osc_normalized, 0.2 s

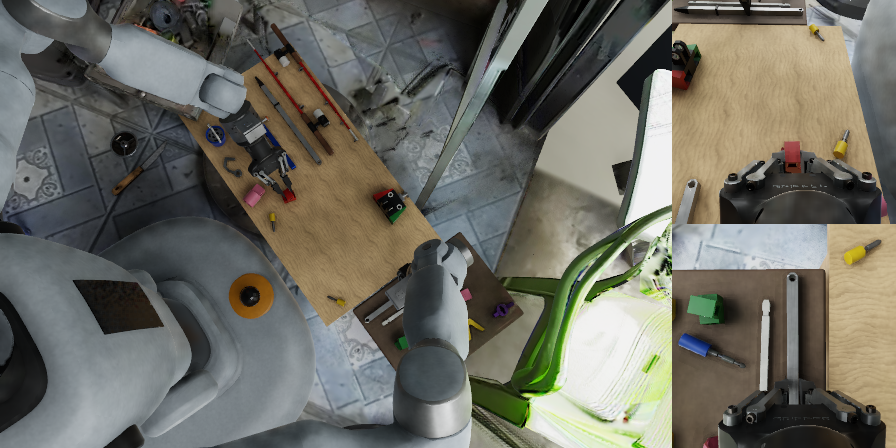R 482 -187 170, -7 -1 -100, 0 100 -1, 12. L 387 157 190, 2 -65 -76, -100 -3 0, 17. Camera 279 -181 1424, 13 17 -98, 81 -58 0

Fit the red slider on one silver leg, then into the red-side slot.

[-0.008, 0.003, 0.151, -0.002, 0.003, -0.027, 1.00, -0.026, -0.026, 0.147, 0.009, -0.002, 0.012, 1.00]
